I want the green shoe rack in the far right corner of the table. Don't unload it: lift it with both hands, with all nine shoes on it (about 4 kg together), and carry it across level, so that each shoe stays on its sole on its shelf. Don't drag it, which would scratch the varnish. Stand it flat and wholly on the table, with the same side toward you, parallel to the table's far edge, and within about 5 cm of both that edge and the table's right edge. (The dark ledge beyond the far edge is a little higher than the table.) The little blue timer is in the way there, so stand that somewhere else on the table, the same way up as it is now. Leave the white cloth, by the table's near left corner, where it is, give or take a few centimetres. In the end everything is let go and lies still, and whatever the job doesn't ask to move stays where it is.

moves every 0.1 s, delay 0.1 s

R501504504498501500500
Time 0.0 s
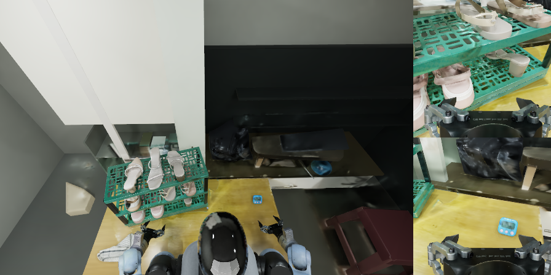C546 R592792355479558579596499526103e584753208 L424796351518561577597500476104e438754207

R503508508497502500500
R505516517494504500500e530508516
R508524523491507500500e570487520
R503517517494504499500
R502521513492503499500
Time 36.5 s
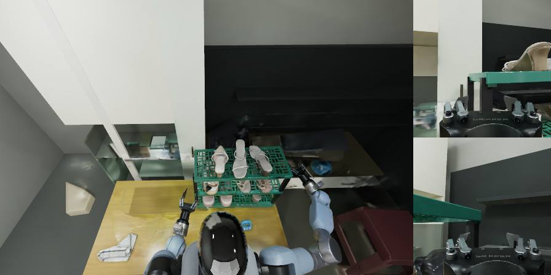C546 R644749438455477586588500547065e636747295 L480749381524489596597500476065e419767230

R506520494495499501500e498504500 L505518494496501502500
R506521495495500501500 L505517494497501502500
R505521495495500500500 L506517493497501502500
R502521496495499500500 L506518495496501502500
R501520497495499501500 L506518496496501502500
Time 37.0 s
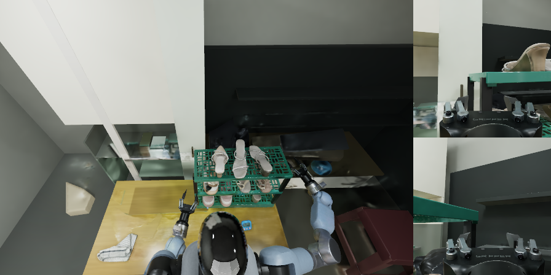C546 R646749436454477586588499547065e636747296 L479749380524489596597500476065e418765228

R500520497495500501500 L507516497496501502500
R499521497495499501500 L507516497496501502500
R498520497495499501500 L507516497496501502500
R499520498495500501500 L507516497497501502500
R499515498496500500500 L505512498
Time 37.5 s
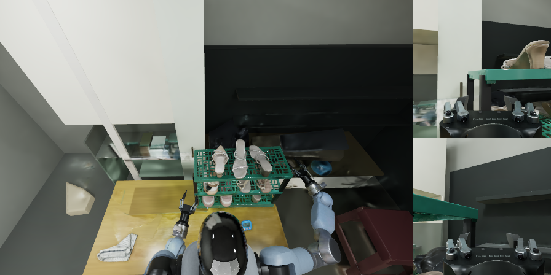C546 R647751436455478586588501547065e636747296 L480751379525490596597501475065e418765227

R499507499 L503508499
R500503499 L502504499
R500503500 L501503499
R500502500
hold
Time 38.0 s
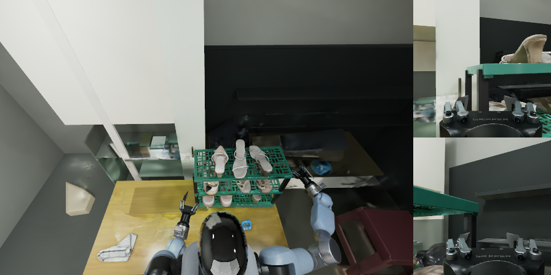C546 R646753436454481587588502547065e636747295 L481754379525492596597501475065e419765227

hold
hold
hold
hold
hold
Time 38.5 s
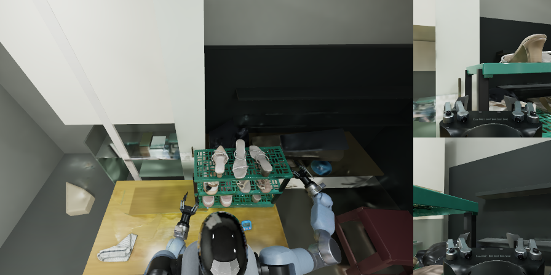C546 R646754436454481587588502547065e636747295 L481754379525492596597501475065e419765227

hold
hold
hold
hold
hold
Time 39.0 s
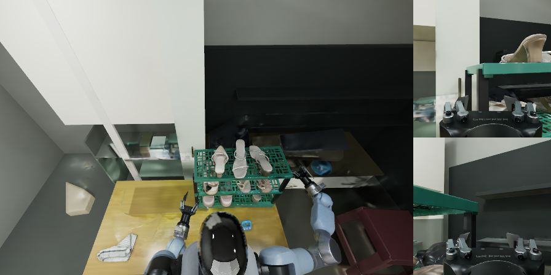C546 R647754436454481587588502547065e636747295 L481754379525492596597501475065e419765227

hold
hold
hold
hold
hold
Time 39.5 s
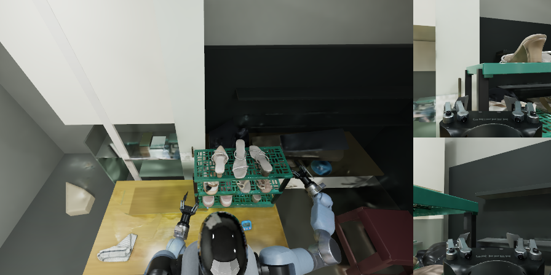C546 R646754436454481587588502547065e636747295 L481754379525492596597501475065e419765227

done
